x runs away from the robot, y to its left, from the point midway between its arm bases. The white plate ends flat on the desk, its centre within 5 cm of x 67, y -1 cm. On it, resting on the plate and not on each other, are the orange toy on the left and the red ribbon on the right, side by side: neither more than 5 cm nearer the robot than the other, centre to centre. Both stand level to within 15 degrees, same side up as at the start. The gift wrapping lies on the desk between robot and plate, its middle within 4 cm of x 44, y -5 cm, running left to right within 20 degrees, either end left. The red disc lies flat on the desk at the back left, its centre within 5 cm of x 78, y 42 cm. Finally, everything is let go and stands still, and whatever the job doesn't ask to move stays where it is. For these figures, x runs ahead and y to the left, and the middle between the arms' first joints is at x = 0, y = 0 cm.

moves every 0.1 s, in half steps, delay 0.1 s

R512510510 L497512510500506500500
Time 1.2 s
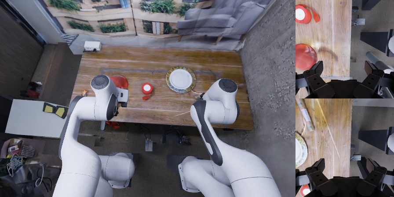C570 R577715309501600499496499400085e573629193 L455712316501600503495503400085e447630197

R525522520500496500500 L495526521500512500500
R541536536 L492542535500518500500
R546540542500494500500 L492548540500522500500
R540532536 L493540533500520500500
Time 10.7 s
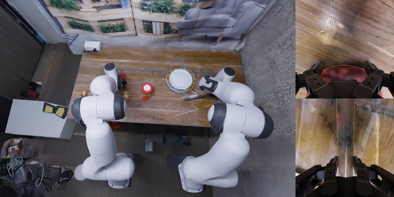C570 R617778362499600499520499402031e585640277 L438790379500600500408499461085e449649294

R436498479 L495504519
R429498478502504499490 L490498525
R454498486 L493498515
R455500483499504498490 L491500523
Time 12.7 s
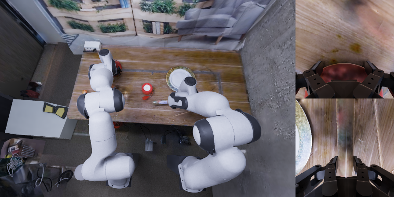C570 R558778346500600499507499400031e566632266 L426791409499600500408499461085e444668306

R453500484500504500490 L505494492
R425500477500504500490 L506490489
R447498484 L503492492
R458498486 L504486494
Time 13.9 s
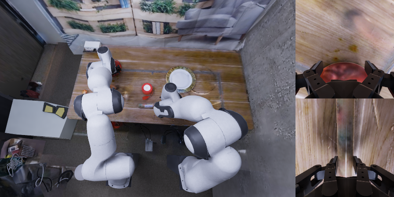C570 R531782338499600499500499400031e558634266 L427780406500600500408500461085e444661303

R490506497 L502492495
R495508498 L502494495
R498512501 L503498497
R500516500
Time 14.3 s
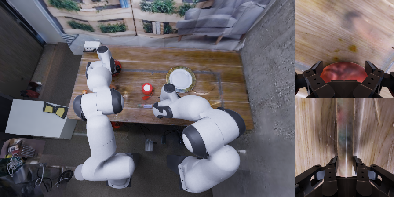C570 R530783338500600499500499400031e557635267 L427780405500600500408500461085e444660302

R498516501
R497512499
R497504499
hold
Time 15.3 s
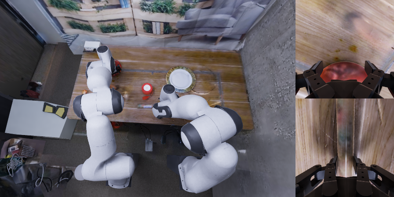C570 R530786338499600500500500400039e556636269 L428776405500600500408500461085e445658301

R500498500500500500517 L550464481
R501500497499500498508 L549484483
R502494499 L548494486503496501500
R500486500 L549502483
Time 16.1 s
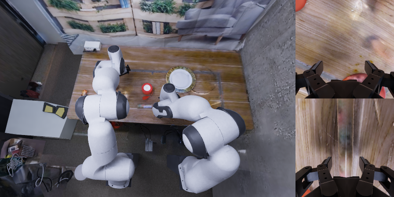C570 R530782338500600499500499400056e557634265 L448771398500600499409500458085e453650295

R500460500 L573504478
R501474497 L548502486
R514486510 L538502488501496502500
R527490520 L546502485
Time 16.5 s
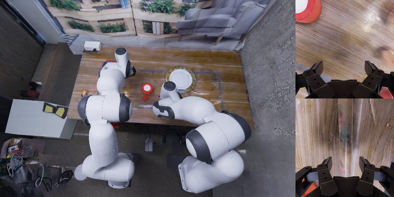C570 R530776338500600499500499400056e559631262 L459772395500600500410500456085e457648293

R533482530 L575502478500498500500
R520486518 L551500487
R526496524500500500506 L534504489502496499500
R541504534500498500506 L544506485
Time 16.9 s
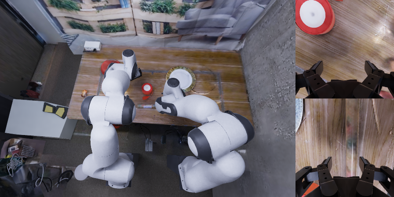C570 R535774342500600499500499400058e561632263 L470772391500600500411500454085e460647291

R558504551 L574508476500498500500
R536504531 L551504487
R527502531 L531504492501498502500
R537502535 L532506490502496499500
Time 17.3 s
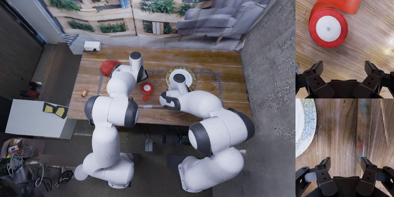C570 R544774350500600500501500400062e563633267 L481773388500600500412500453085e464646290

R558502551 L557510482
R558504551500500500508 L549508488
R548502548500498500508 L526504494
R548504546500498500506 L516504498500498500500
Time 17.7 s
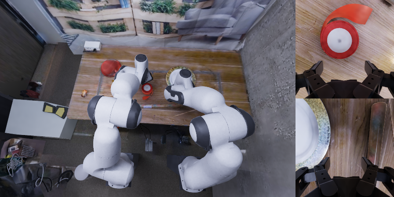C570 R556775360500600500502500400070e565636272 L490774385500600500412500452085e466646289

R555504548 L515504499
R553504548 L508504499
R550502547 L499502503
R551502549498498501508 L498500505
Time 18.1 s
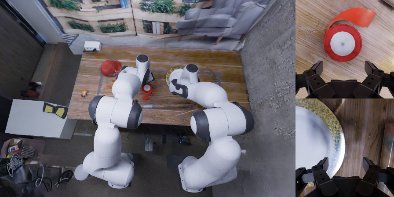C570 R567775369500600500502500400070e568640277 L492775384500600500413500451085e467647289

R553502548498498501508
R551504549500500500506
R551504549
R550504547
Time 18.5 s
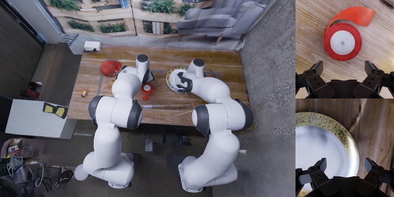C570 R578775379500600500502500400078e572645283 L492775384500600500413500451085e467647289

R553504548
R553506548498498501506
R553508548498498501506
R548508546
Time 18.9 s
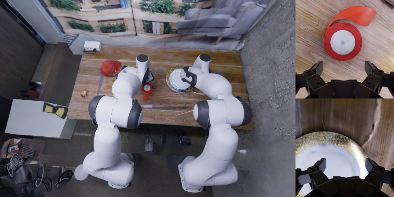C570 R589776388500600500503500400084e575650288 L492775385500600500413500451085e467647289

R528504528
R519506523
R519506521
R527508526
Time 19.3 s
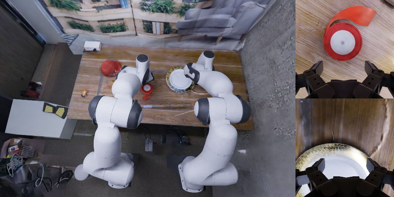C570 R595777394500600500503500400084e578655292 L492775385500600500413500451085e467647289

R523508521
R513504517
R505502509
R507504508
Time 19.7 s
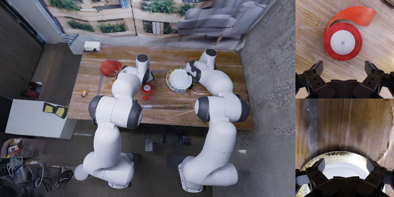C570 R599779397500600499503499400084e580659294 L492775385500600500413500451085e467647289

R508504510
R509504514
R511504511
R511504511
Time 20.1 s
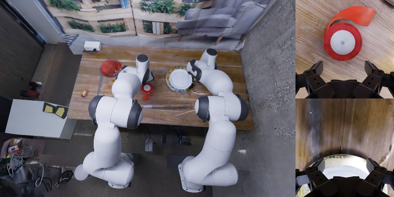C570 R601779398500600499503499400084e580660295 L492775385500600500413500451085e467647289

R505504507
R501502504
hold
hold
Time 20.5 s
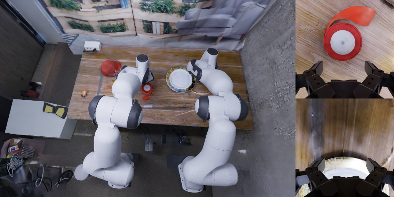C570 R602780399500600499503499400084e581662297 L492775385500600500413500451085e467647290

hold
R508512503500498500500 L502514499
R515524507 L506528500500502500500
R520540512500496500500 L506544500
R518544513 L505546502
R507526508 L501526502
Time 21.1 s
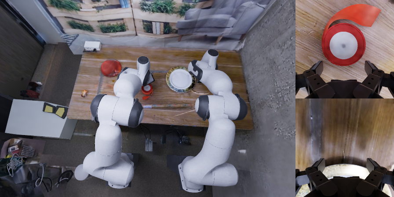C570 R605786400500600499505499400084e582666298 L492783384500600500412500452085e468650292

R501518504 L504522499
R498516501 L504520494
R498520501 L504526494
R501512502 L505516492
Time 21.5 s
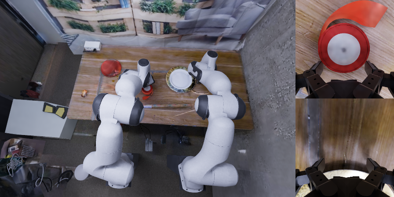C570 R605790400500600499505499400084e583668300 L493787383500600500412500452085e469652294

L506504489
R501496502 L507500485
L505502490
L503500490
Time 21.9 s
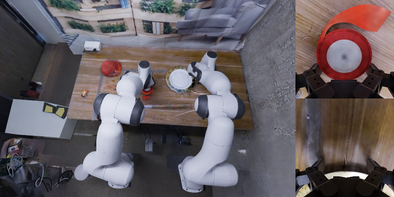C570 R605790401500600499505499400084e583669300 L494788381500600500412500452085e469652294

L505500490
L507500485
L505500490503502501460
L500498496501502502460
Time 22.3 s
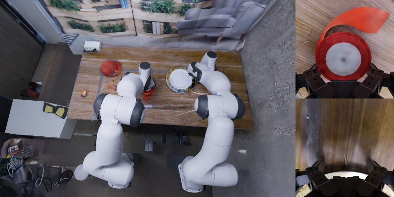C570 R605790401500600499505499400084e583669300 L496789379500600500412500453081e469652293

L499498498500500500460
L499500498500498500460
L500500500500498500460
L500500500500500500460
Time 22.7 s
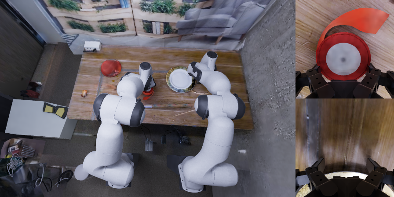C570 R605790401500600499505499400084e583669300 L495788379500600500412500453077e469651293

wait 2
R485500499 L500486500
R470500499 L500470500
R450500498 L498450511
R445498495 L495442521
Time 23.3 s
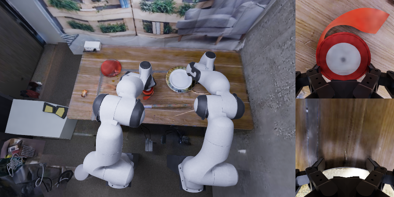C570 R599790401499600499506499400084e581668300 L496783380500600500412500453077e469650292

R438498494 L494462528
R433498493 L495484527
R445498495 L497498520
R445498495 L500498511
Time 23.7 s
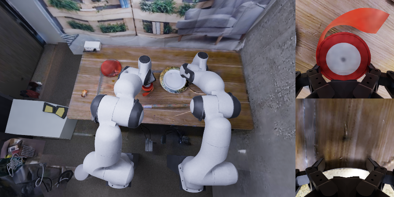C570 R586790400499600499506499400084e576667299 L495778386500600500412500453077e468649291

R443498496 L499496503
R443498496
R440498495
R442498494
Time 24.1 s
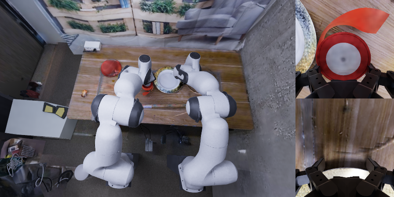C570 R574790399499600499506499400084e571666299 L495778386500600500412500453077e468650292

R447498495
R440498495
R440498495
R455498496
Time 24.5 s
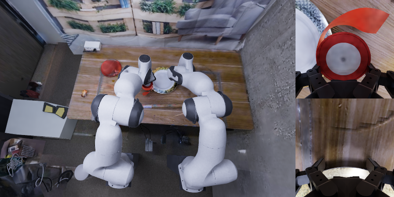C570 R561790399499600499505499400084e566665298 L495778386500600500412500453077e468649292

R469498497
R482498498
R496492500
R504488500
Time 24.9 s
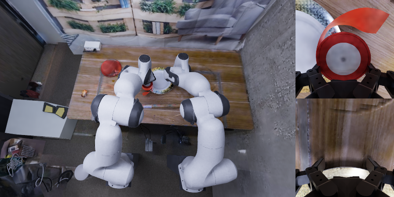C570 R556790398499600499506499400084e564665298 L495778386500600500412500453077e468649291

R520474501
R518468497
R507470497
R503476497
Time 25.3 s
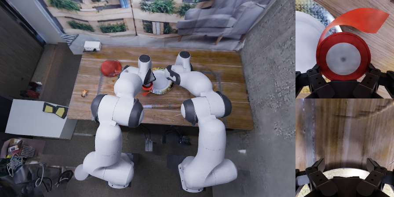C570 R558784399499600500505500400084e565663296 L495778386500600500412500453077e468649291

R506482498
R506482498
R506482498
R506486498
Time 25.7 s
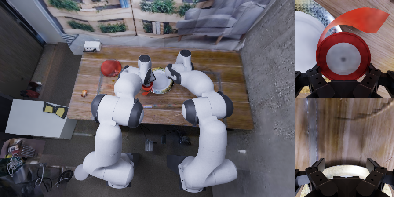C570 R559781399499600500505500400084e565661295 L495778386500600500412500453077e468649291

R506486498
R506484498
R503490497
R503496497
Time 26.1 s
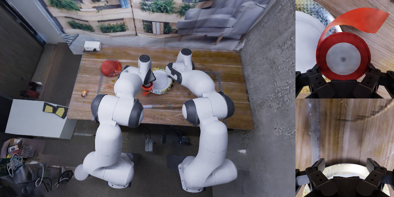C570 R559779399499600500505500400084e565659295 L495778386500600500412500453077e468649291

R503500497
hold
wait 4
R513490489
R523480476
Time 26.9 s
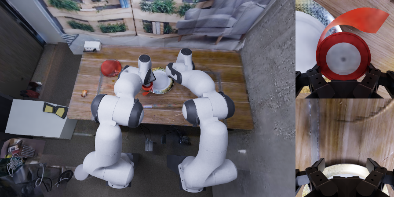C570 R560779398500600499505499400084e566657293 L495778386500600500412500453077e468649291

R537468462 L510500505
R542464458 L521500511
R538472464 L524502512
R536472465 L530504516
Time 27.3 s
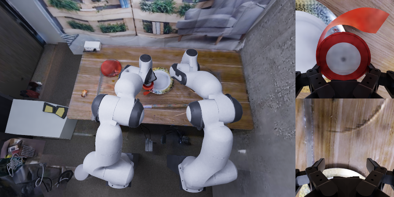C570 R568771390500600499505499400084e569650287 L498778387500600500412500453077e469651292

R536470460 L535502519
R544464453 L545502523
R530476471 L529502515
R526480473 L531504520
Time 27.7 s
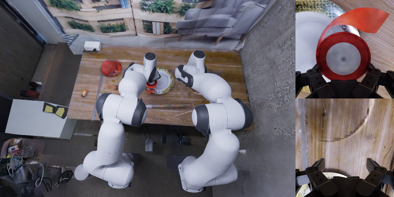C570 R576765382500600499505499400084e572642280 L505778391500600500412500453077e472655294

R531476469 L542502525
R547462454 L563502531
R534472470 L544504520
R525480471 L534502521
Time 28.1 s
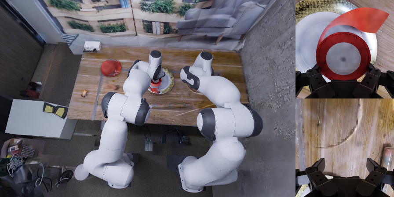C570 R584759375500600499505499400084e574637273 L515778395500600500412500453077e476660297

R528478468 L537502524
R545462455 L557502532
R533470468 L541504518
R521482477 L522512513
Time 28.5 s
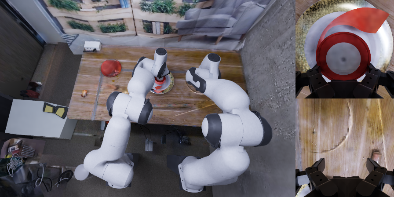C570 R591753368500600499505499400084e576632267 L523778400500600500412500453077e479666300

R518488480 L510518509
R527480475 L517522511
R525478476 L518518508
R516486485 L513510506
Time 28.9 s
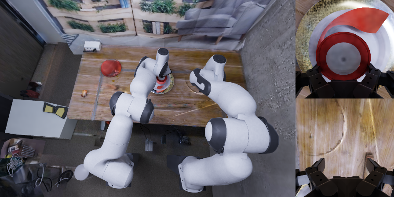C570 R595750364500600499505499400084e577630262 L525782402500600500412500453077e480671301

R511492489 L508508503
R512492491 L504512500
R511492489 L502512499
R509492490 L503510501
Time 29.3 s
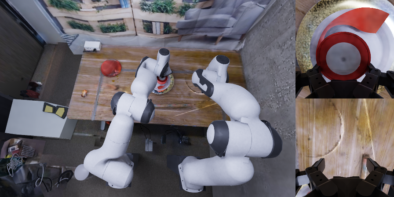C570 R597748362500600499505499400084e578629259 L526784402500600500412500453077e481673302

R509492490 L503508501
R510492492 L503510501
R507494495 L503508501
L503504501
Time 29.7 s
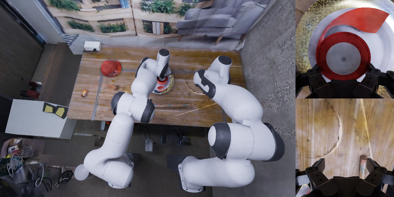C570 R599747360500600499505499400084e578628258 L526785402500600500412500453077e481674302

hold
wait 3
L507504497
L511506496
L511508496
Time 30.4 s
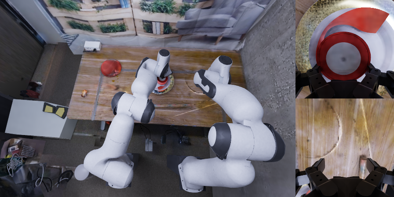C570 R599747360500600499505499400084e578628257 L527786401500600500412500453077e481674302

L504508499
L498506501500500500514
L499502503500500500508
L501498502500500500508
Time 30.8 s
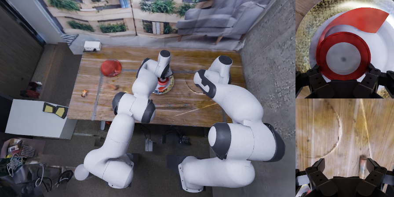C570 R599746360500600499505499400084e578628257 L528787401500600500412500453082e482675302

hold
L499488503
L498476505
L496450506
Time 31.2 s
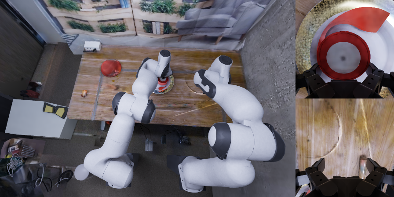C570 R599746360500600499505499400084e578628257 L528785402500600500412500453085e482674302

L495434504
L480432497500498500500
L464440490500496500500
L440470484500494500500
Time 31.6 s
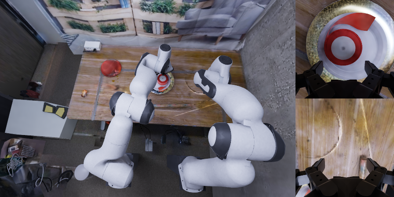C570 R599747360500600499505499400084e578628257 L524771402500600500413500451085e479667300

L432492483500492500500
L427510483500492500500
L458506490
L460498490501494497500
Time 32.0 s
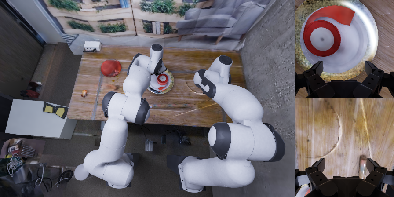C570 R599747360500600499505499400084e578628257 L511771400499600500415499447085e474659297

L449498485501492497500
L425502482500490500500
L453500488
L463500488500496500500
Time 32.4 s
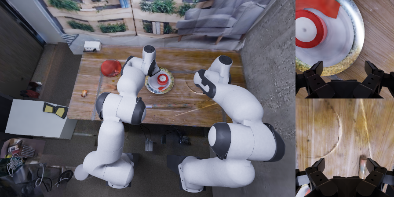C570 R599747360500600499505499400084e578628257 L499770397499600500418499442085e469654295

L452500486501494497500
L423500482501490497500
L449498490
L463500488500496500500
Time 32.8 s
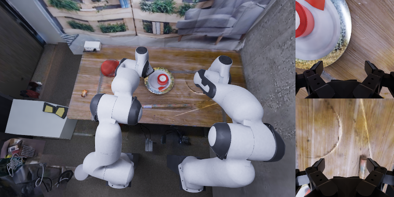C570 R599747360500600499505499400084e578628257 L488770395500600500421500438085e465651293

L455502487500494500500
L423502482500490500500
L449498490
L463500488502496499500
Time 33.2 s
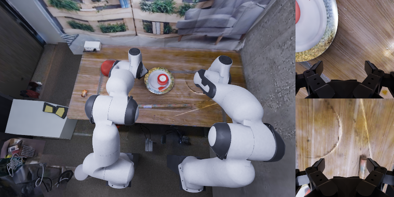C570 R599747360500600499505499400084e578628257 L476771393499600500425499434085e462648292

L456502487502494499500
L425502482500490500500
L449498490
L462498491499496498500
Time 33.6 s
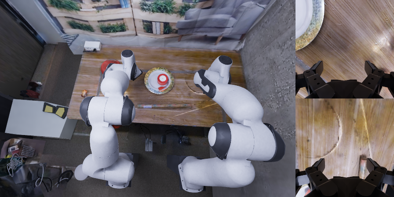C570 R599747360500600499505499400084e578628257 L465771390499600500428499431085e458646290

L455502487499494498500
L423502482500490500500
L451498489
L465498488502496499500
